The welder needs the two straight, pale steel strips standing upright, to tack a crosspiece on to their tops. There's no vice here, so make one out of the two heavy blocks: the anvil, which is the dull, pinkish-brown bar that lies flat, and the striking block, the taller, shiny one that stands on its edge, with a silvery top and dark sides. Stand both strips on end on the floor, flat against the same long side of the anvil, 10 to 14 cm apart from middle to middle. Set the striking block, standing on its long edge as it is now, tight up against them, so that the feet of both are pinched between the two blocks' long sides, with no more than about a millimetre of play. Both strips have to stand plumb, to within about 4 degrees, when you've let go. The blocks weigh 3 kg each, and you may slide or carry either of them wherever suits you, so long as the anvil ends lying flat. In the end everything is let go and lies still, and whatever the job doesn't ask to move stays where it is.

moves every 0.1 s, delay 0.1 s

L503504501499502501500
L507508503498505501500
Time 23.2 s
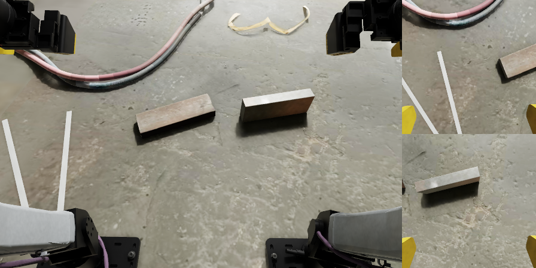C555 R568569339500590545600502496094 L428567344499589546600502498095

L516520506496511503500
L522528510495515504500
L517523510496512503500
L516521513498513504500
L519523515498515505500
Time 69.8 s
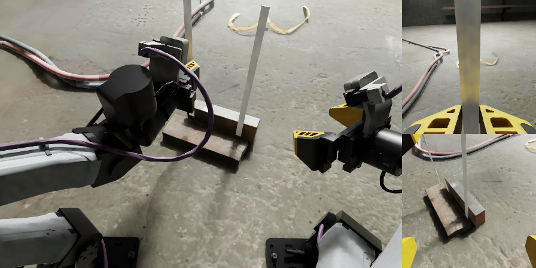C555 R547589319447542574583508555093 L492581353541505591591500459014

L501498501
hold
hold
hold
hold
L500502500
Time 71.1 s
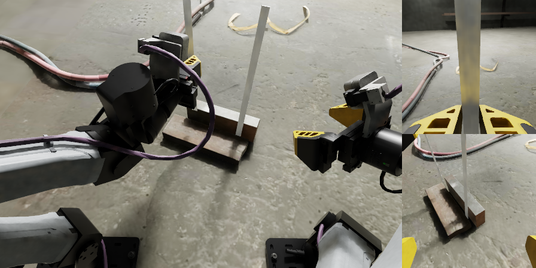C555 R547589319447542574583508555093 L493579355541500591591499459014

L502524505
L502519506501501500490
L501515507
L499513504
L498514502502500499490
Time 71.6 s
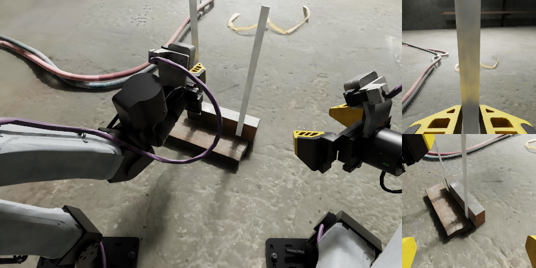C555 R547589319447542574583508555093 L495587358541500591591499459014

L497517499
L496520497
L495521497
L495519497
L495513497500500500490
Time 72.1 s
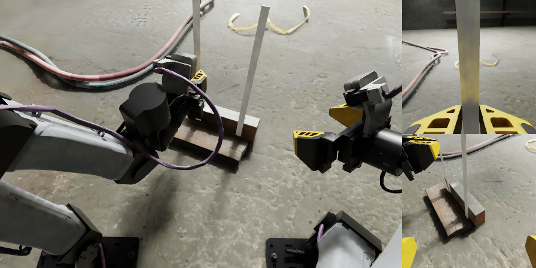C555 R547589319447542574583508555093 L496592358541500591591499459014

L495511496
L495511496
L495514496
L495517497498500502490
L496518497497500503490
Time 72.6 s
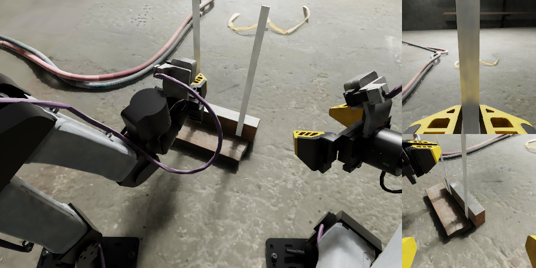C555 R547589319447542574583508555093 L496595358541499591591499459014

L495517496497500503490
L495516496497500502490
L495515496497500502490
L495513496498500502490
L495512496
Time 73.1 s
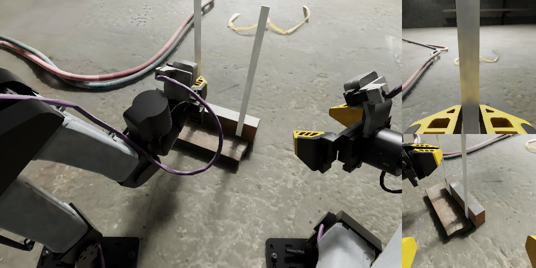C555 R547589319447542574583508555093 L496596359541500591591499459014

L495511496
L495511496
L495511496498500502490
L496511498497500502490
L497511499497500503490
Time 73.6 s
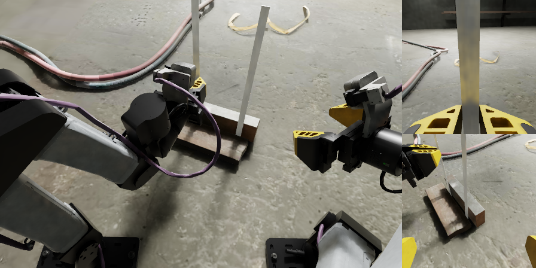C555 R547589319447542574583508555093 L495596358541499591591499459014

L498511500496500503490
L499510500497500503490
L500508500497500502490
L500508500497500502490
L500508500497500502490
